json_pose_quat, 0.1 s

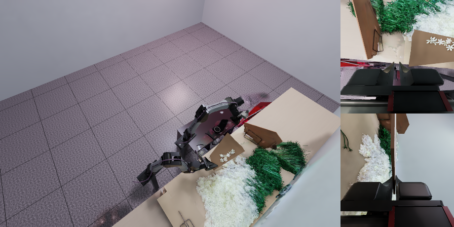R 359 180 131, 44 90 0, -1 1 100, 5. L 275 566 246, 81 -4 -58, -4 -100 1, 14. Camera 378 -354 1431, -41 40 -82, 70 72 0
{"right": {"position": [0.359, 0.180, 0.131], "rotation": [0.165, 0.155, 0.691, 0.687], "gripper": 0.005}, "left": {"position": [0.275, 0.566, 0.246], "rotation": [0.014, 0.889, -0.015, 0.457], "gripper": 0.014}}

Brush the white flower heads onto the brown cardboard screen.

{"right": {"position": [0.372, 0.146, 0.154], "rotation": [0.168, 0.144, 0.684, 0.695], "gripper": 0.000}}
